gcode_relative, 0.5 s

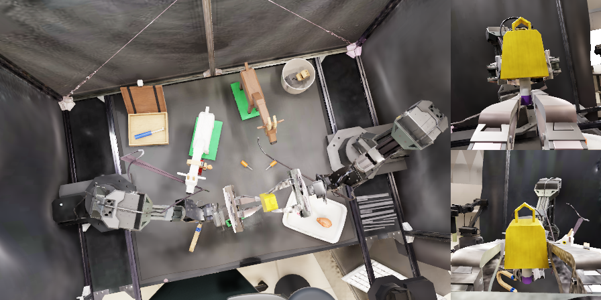R -111 -86 281, -10 98 17, 99 8 8, 50. L -106 -62 230, 1 -96 28, -98 -6 -17, 10. Camera -89 61 1346, 15 -4 -99, -19 -98 1

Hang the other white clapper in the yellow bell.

T1 G91 G1 X-0.7 Y0.3 Z0.7 A0.0 B0.0 C0.0 S39.3
T2 G91 G1 X-0.2 Y-1.1 Z4.1 A0.0 B0.0 C0.0 S0.5
